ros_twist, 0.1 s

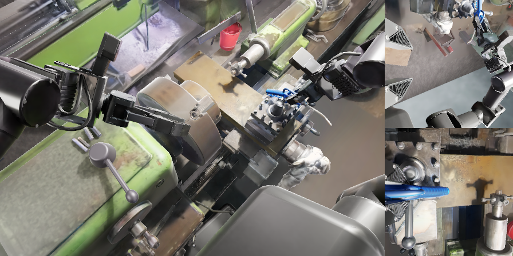R 278 -546 -20, 33 -16 -93, 11 -97 20, 24. L 332 -88 231, -65 -64 -41, -66 20 73, 46. Camera 160 18 662, 33 -26 -91, -62 -79 0

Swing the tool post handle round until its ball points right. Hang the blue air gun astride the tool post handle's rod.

right_twist: {linear: {x: 0.009, y: 0.000, z: -0.014}, angular: {x: 0.00, y: 0.00, z: 0.00}}
right_gripper: {position: 0.000}
left_twist: {linear: {x: 0.000, y: 0.000, z: 0.000}, angular: {x: 0.00, y: 0.00, z: 0.00}}
left_gripper: {position: 0.046}
